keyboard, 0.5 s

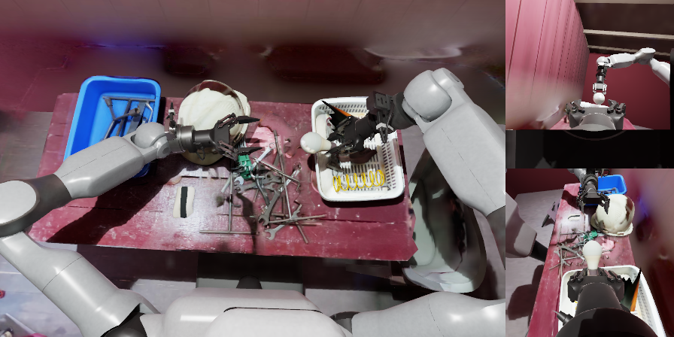R 208 803 283, -46 89 -5, 3 8 100, 34. L 16 761 307, 99 -8 7, 5 -17 -98, 88. Camera 972, 0 96 27, 100 0 0

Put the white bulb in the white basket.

R> d63 r7 s5 q4 l20 x34
